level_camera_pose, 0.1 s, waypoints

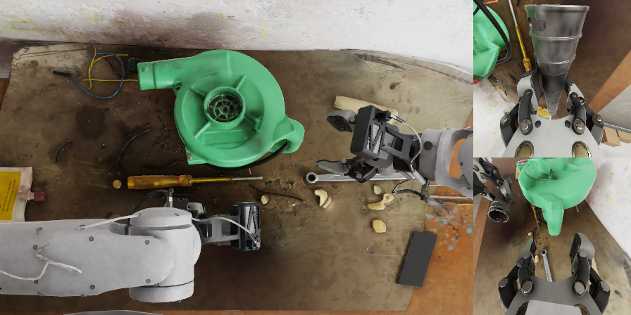R 141 895 262, -89 39 24, 26 0 97, 69. L -82 941 129, 4 97 26, 2 26 -97, 43. Camera 1014, 0 97 26, 100 0 0
R535724315411539524526500597069 L480735282504597526502526403043

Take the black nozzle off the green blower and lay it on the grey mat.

R538723315411539525527500596070 L484742280503597526502526403000
